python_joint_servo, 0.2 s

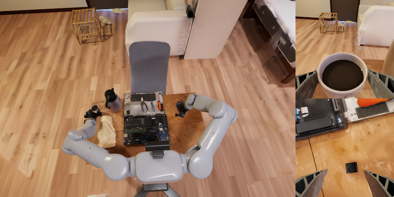R joints 26 -55 -75 -86 78 3 34, 441 -226 85, 9 33 -94, 96 -27 0, 53. L joints 176 29 -111 -75 -124 -36 -3, 528 491 81, 91 8 -41, 10 -99 4, 64. Camera -90 40 1285, 50 -1 -87, -6 -100 -2
right.servo_j([0.460, -0.954, -1.303, -1.492, 1.354, 0.048, 0.595])
right.gripper.move(0.053)
left.servo_j([3.080, 0.501, -1.943, -1.302, -2.171, -0.631, -0.059])
left.gripper.move(0.064)

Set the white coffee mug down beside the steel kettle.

left.servo_j([3.098, 0.788, -1.652, -1.156, -2.635, -0.688, -0.255])
left.gripper.move(0.023)
